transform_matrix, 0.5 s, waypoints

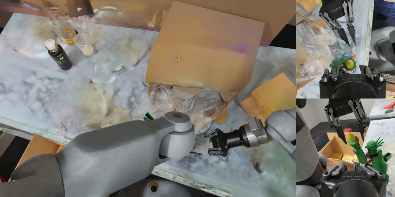R 255 -116 343, -12 87 -48, 98 1 -22, 17. L 275 -52 373, 12 -12 -99, -96 24 -14, 55. Camera 151 36 1158, 34 -1 -94, -4 -100 0
right matrix: 0.185 0.975 -0.119 0.255 0.499 0.011 0.866 -0.116 0.847 -0.220 -0.485 0.343; gripper: 0.017
left matrix: -0.250 -0.961 0.116 0.275 -0.964 0.236 -0.122 -0.052 0.090 -0.143 -0.986 0.373; gripper: 0.055

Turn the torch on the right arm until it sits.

right matrix: 0.185 0.975 -0.119 0.255 0.499 0.011 0.866 -0.116 0.846 -0.220 -0.485 0.343; gripper: 0.018
left matrix: -0.341 -0.931 0.130 0.275 -0.937 0.347 0.027 -0.056 -0.070 -0.113 -0.991 0.373; gripper: 0.013
